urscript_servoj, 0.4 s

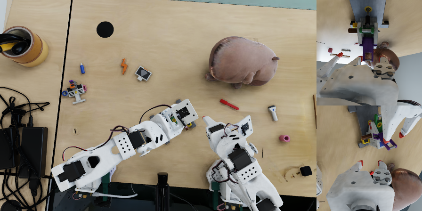R joints -39 -59 38 83 -10, 123 -109 99, 36 20 -91, 84 35 41, 31. L joints 56 -18 27 28 96, 149 -41 105, 41 -67 -62, 84 54 -3, 32. Camera 101 17 669, 12 1 -99, 7 -100 0
servoj([-0.6887, -1.0364, 0.6661, 1.4556, -0.1785]) # right
rq_move(186) # right
servoj([0.9779, -0.3079, 0.4695, 0.4815, 1.6672]) # left
rq_move(183) # left

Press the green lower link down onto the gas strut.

rq_move(183) # right
servoj([0.9850, -0.3647, 0.4516, 0.4970, 1.6728]) # left
